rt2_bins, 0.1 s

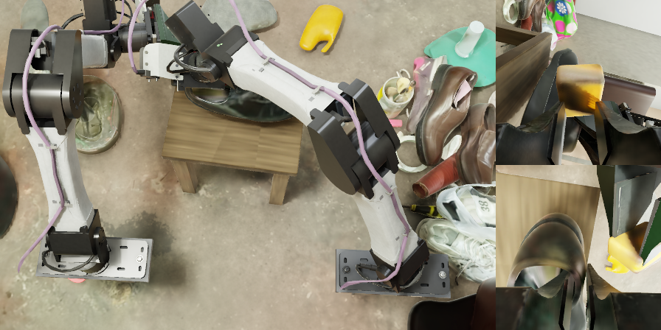R 362 89 364, 30 38 -88, 94 5 34, 13. L 415 121 372, 22 -96 -17, 22 -12 97, 30. Camera -115 -15 1292, 30 2 -95, 5 -100 0

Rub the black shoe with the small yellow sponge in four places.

0 128 128 128 128 129 128 255 129 130 128 128 129 129 203
